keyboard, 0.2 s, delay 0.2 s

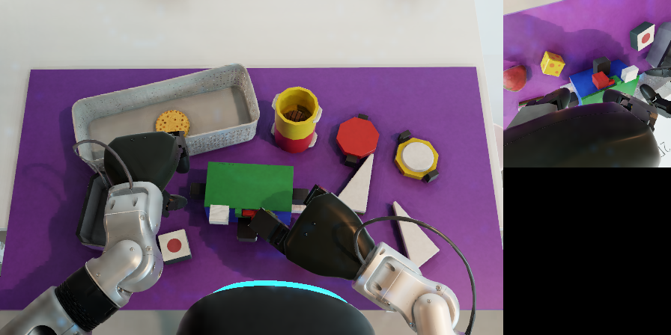R 35 766 228, -35 87 36, -90 -41 13, 41, tips -31 59 136, -32 108 128, -56 41 57. L -104 788 293, 27 96 2, 6 -4 100, 32, tips 3 63 132, 5 102 135, 44 42 57. Camera 855, -1 93 37, 100 1 0

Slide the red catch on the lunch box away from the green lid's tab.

R> a2 f1 s2 i1 q1 l1 x11 thumb 0 1 0 L> z7
